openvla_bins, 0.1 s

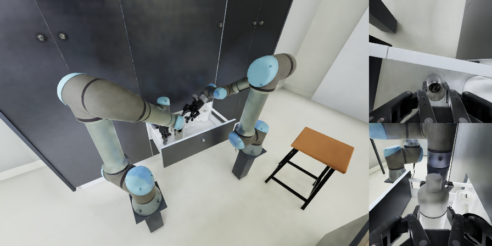R 1 -38 1059, -68 73 -11, -62 -49 61, 57. L -144 115 1067, -5 80 60, -62 -50 61, 33. Camera 821, 0 -78 -63

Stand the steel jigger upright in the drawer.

128 128 128 128 128 128 168 127 126 126 127 128 128 0
